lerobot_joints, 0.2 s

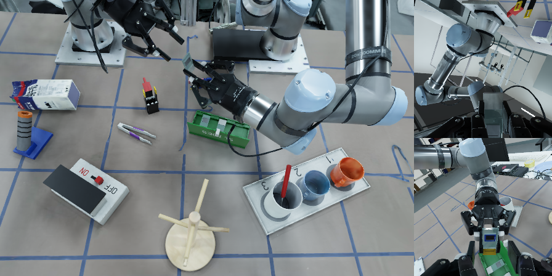R joints 89 -110 138 -157 -37 -21, 388 -34 337, 39 79 -48, 73 -58 -36, 48. L joints -92 -121 -85 -155 37 -21, 400 11 289, -62 -78 2, 73 -58 -36, 26. Camera 881 -1 772, -51 8 -86, 2 100 8
{"right_j1.pos": 88.7, "right_j2.pos": -110.3, "right_j3.pos": 138.2, "right_j4.pos": -156.9, "right_j5.pos": -36.7, "right_j6.pos": -21.1, "right_grip.pos": 55, "left_j1.pos": -91.9, "left_j2.pos": -120.5, "left_j3.pos": -84.7, "left_j4.pos": -155.0, "left_j5.pos": 36.8, "left_j6.pos": -20.5, "left_grip.pos": 29}

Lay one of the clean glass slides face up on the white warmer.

{"right_j1.pos": 90.7, "right_j2.pos": -107.9, "right_j3.pos": 137.2, "right_j4.pos": -159.8, "right_j5.pos": -38.5, "right_j6.pos": -19.1, "right_grip.pos": 50, "left_j1.pos": -91.9, "left_j2.pos": -120.5, "left_j3.pos": -84.7, "left_j4.pos": -155.0, "left_j5.pos": 36.8, "left_j6.pos": -20.5, "left_grip.pos": 0}
